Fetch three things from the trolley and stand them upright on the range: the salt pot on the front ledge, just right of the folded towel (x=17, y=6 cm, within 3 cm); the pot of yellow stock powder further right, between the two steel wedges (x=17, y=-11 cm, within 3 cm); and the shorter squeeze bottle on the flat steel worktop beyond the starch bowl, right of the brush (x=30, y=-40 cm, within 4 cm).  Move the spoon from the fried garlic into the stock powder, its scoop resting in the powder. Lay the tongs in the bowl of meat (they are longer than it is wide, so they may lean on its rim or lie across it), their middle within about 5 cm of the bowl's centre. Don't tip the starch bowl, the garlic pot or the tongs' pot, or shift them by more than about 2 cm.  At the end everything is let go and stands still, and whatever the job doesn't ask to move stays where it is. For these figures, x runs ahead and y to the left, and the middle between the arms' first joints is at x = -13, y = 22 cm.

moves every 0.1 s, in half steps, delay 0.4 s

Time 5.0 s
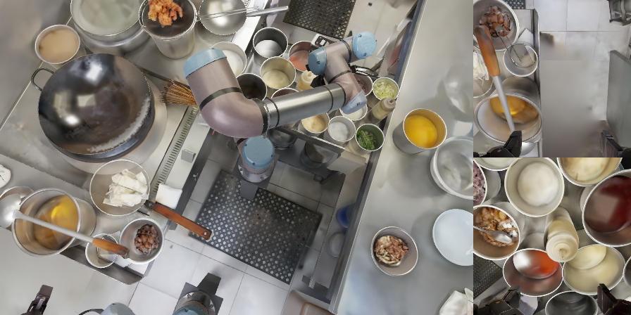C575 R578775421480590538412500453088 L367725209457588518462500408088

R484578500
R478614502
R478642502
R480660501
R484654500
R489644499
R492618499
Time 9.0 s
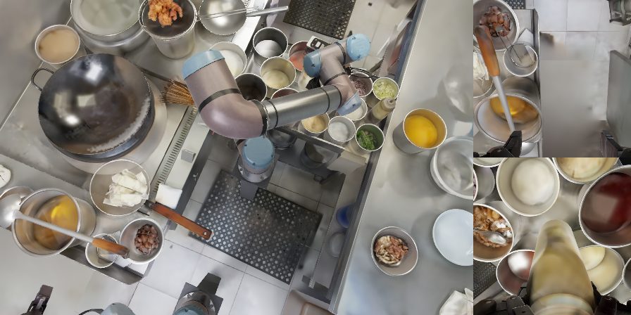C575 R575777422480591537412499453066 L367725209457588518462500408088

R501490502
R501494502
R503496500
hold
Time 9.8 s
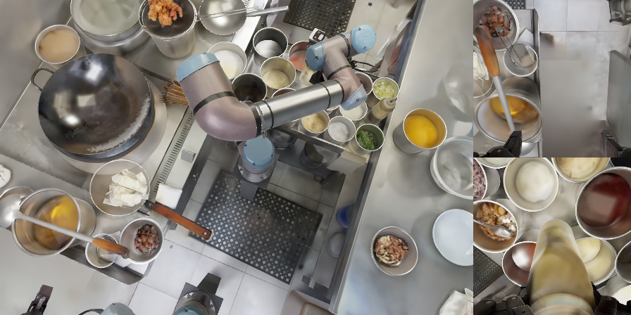C575 R575768422480591537412500453066 L367725209457588518462500408088

R481500502
R461500506
R416498511
R377496517
R338494523
R311492528
R294492529
R283492528
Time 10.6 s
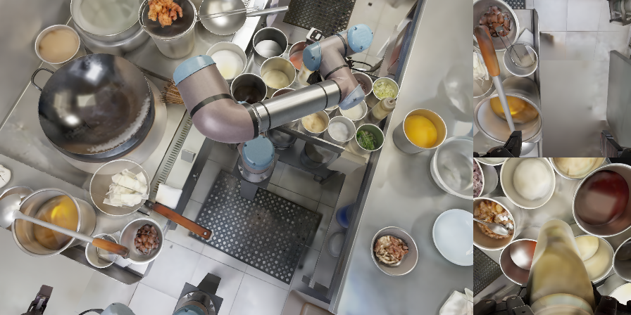C575 R571768422480591537412500453066 L367725209457588518462500408088

R280492527
R277492527
R274492527
R274492527
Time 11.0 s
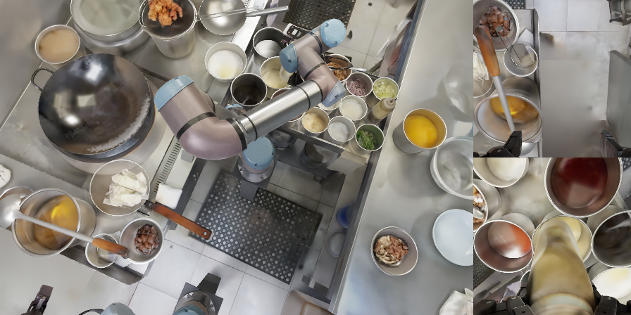C575 R550766426480591537412500453066 L367725209457588518462500408088

R274490527
R274490527
R274490527
R273490528
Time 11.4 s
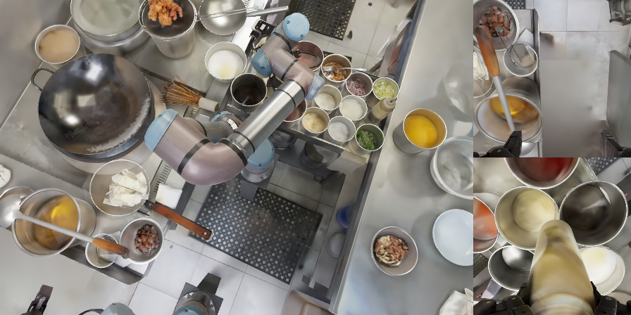C575 R523765430480591537412500453066 L367725209457588518462500408088

R273488528
R273490528
R284498526
R294506526
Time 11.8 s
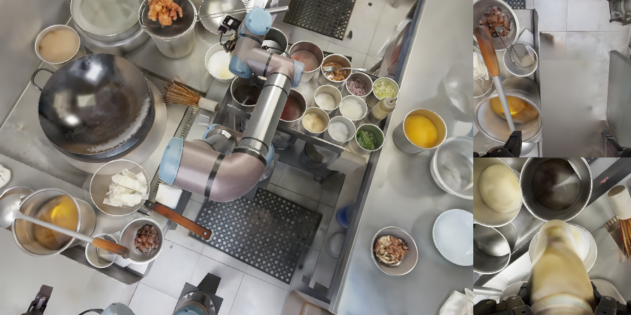C575 R497764433480591537412500453066 L367725209457588518462500408088

R329540521
R362570517
R405612510
R441646507
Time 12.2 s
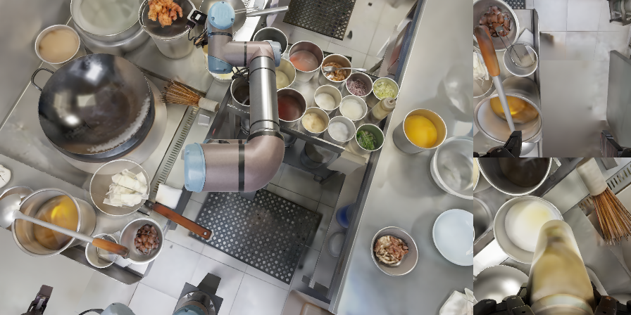C575 R470763437480591537412500453066 L367725209457588518462500408088

R467656501
R483652498
R492632496
R496612495
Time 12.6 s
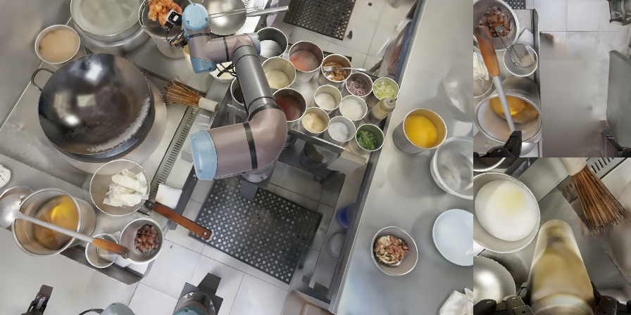C575 R452770439480591537412500453066 L367725209457588518462500408088

R497586497
R499566496
R500542497
R500526497
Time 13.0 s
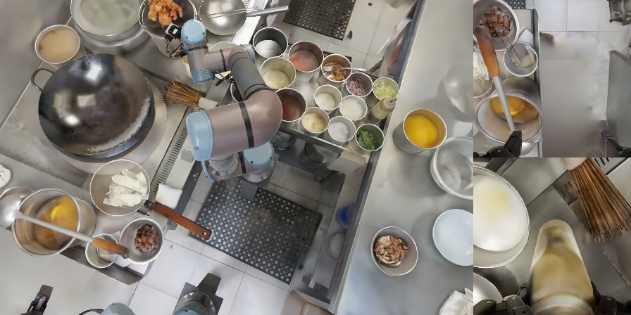C575 R450787440480591537412500453066 L367725209457588518462500408088

R500516497
R499510498
R499506498
R499504498
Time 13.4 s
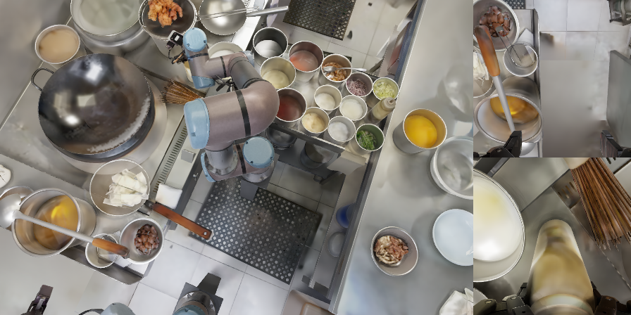C575 R449796440480591537412500453066 L367725209457588518462500408088

R500504497
R500504497
R500504497
R500502497
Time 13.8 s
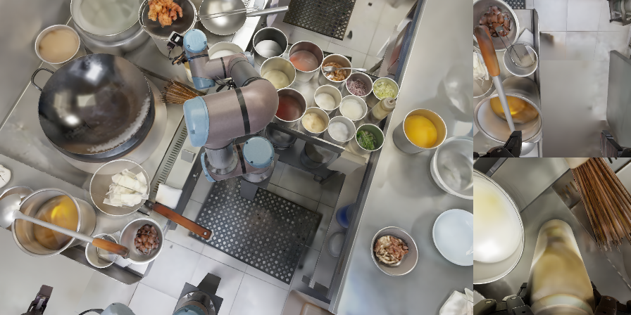C575 R449797440480590538412500453066 L367725209457588518462500408088

R500502497
R500502497
R500502497
R500502497
R500502497
R500500497500500500521
R500498497500500500521
R500496497500500500521
R500494497499500498521
R500478497500500500518
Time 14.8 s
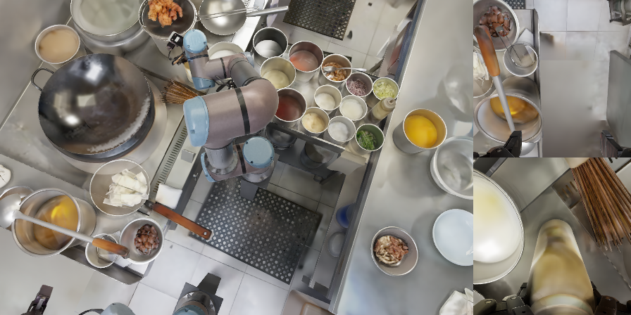C575 R449797440480590538412500453066 L367725209457588518462500408088

R502462496
R503422495
R507390489
R519358482
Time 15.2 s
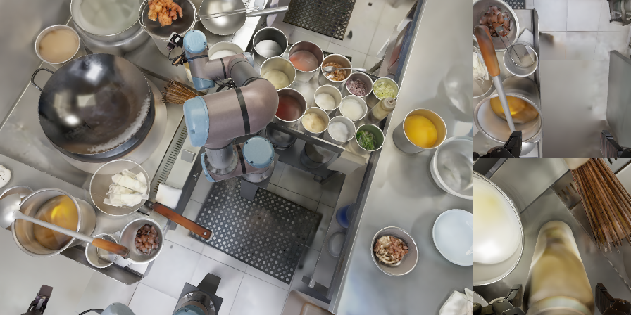C575 R449797439480591537412500453086 L367725209457588518462500408088

R534338475
R569350464497496497500
R601370453495490494500
R641408445495484491500
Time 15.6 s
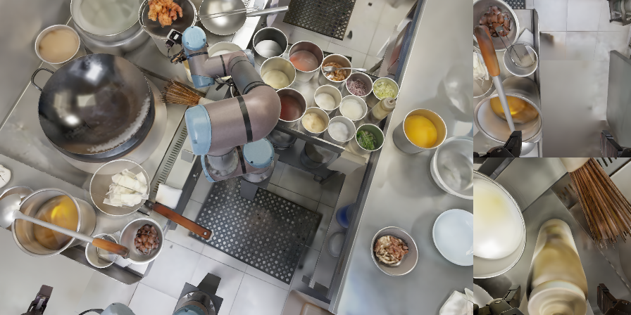C575 R450790438480591537412500453087 L367725209457588518462500408088

R670438436494480489500
R690464433493478488500
R699482428493478488500
R705492426493478488500
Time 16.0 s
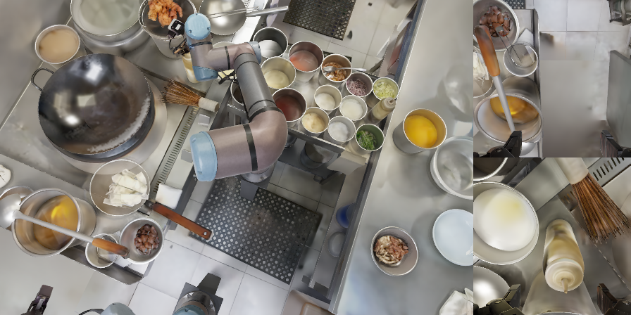C575 R457773435481591536413501451087 L367725209457588518462500408088

R705498423493478488500
R706504420493476488500
R705510416493476488500
R704514414493476488500
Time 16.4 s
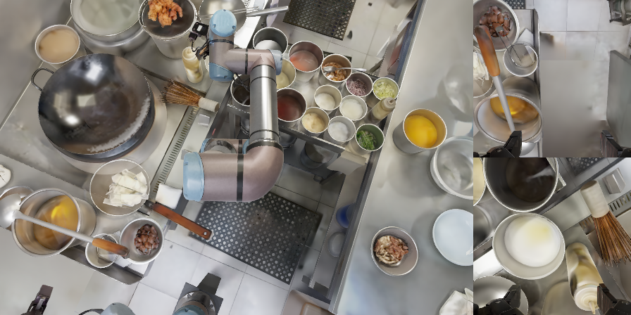C575 R479767427482593532417503444087 L367725209457588518462500408088

R701518411493476488500
R700524409493476488500
R699528405493478488500
R696532402491478486500
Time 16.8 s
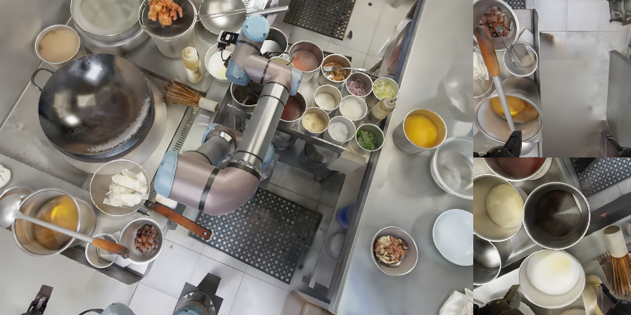C575 R504768418485595527423506436087 L367725209457588518462500408088

R695536398491478486500
R691542393491476486500
R689546390491476486500
R684552384490476488500
